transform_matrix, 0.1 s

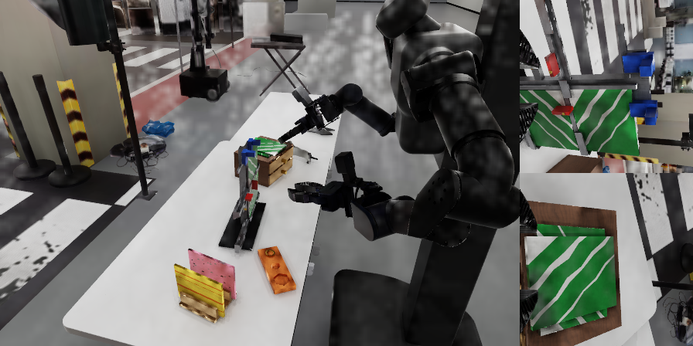R 404 -265 210, 66 -31 -68, -42 -91 1, 50. L 309 148 228, 86 -44 -26, -46 -89 0, 31. Camera 221 1039 797, 19 -85 -50, -98 -21 0
right matrix: 0.620 -0.422 0.662 0.404 -0.283 -0.907 -0.313 -0.265 0.732 0.007 -0.682 0.210; gripper: 0.050
left matrix: 0.228 -0.456 0.860 0.309 -0.122 -0.890 -0.439 0.148 0.966 -0.005 -0.258 0.228; gripper: 0.031

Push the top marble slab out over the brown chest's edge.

right matrix: 0.590 -0.527 0.612 0.395 -0.364 -0.850 -0.380 -0.269 0.721 0.001 -0.693 0.198
left matrix: 0.228 -0.457 0.860 0.309 -0.122 -0.890 -0.440 0.148 0.966 -0.005 -0.258 0.228; gripper: 0.032
